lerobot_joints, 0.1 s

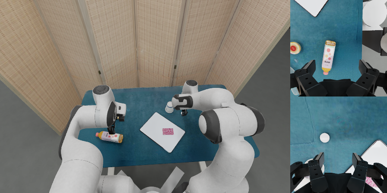R joints 5 15 -3 -129 -1 144 49, 544 -238 107, 0 -2 -100, -100 4 -1, 56. L joints 0 -41 0 -154 -1 112 46, 327 246 306, 0 -1 -100, -100 2 0, 85. Camera -97 76 1112, 62 -2 -78, -3 -100 0
{"right_j1.pos": 5.0, "right_j2.pos": 15.2, "right_j3.pos": -3.4, "right_j4.pos": -128.7, "right_j5.pos": -0.6, "right_j6.pos": 144.1, "right_j7.pos": 49.5, "right_grip.pos": 66, "left_j1.pos": -0.2, "left_j2.pos": -41.0, "left_j3.pos": -0.2, "left_j4.pos": -153.8, "left_j5.pos": -0.7, "left_j6.pos": 112.3, "left_j7.pos": 46.0, "left_grip.pos": 100}

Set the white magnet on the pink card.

{"right_j1.pos": 1.8, "right_j2.pos": 22.3, "right_j3.pos": -2.9, "right_j4.pos": -121.1, "right_j5.pos": 1.9, "right_j6.pos": 143.5, "right_j7.pos": 44.0, "right_grip.pos": 66, "left_j1.pos": -0.2, "left_j2.pos": -41.0, "left_j3.pos": -0.2, "left_j4.pos": -153.8, "left_j5.pos": -0.7, "left_j6.pos": 112.3, "left_j7.pos": 46.0, "left_grip.pos": 100}
